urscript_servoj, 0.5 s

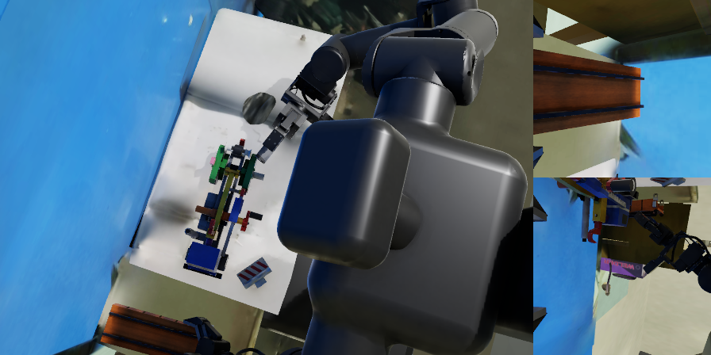R joints 26 -44 12 -101 95 -40 -59, 208 -134 159, 29 94 19, -17 -15 97, 76. L joints 50 5 12 -126 10 17 -4, 256 314 55, 82 5 -57, 7 -100 1, 94. Camera 124 99 1150, 6 -18 -98, -95 -32 0
servoj([0.4493, -0.7713, 0.2064, -1.7604, 1.6550, -0.6953, -1.0227]) # right
rq_move(72) # right
servoj([0.8690, 0.0817, 0.2122, -2.1911, 0.1794, 0.2979, -0.0643]) # left
rq_move(29) # left

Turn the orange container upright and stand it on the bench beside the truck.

servoj([0.7899, 0.2306, 0.1386, -2.0989, 0.2808, 0.2738, 0.0542]) # left
rq_move(27) # left
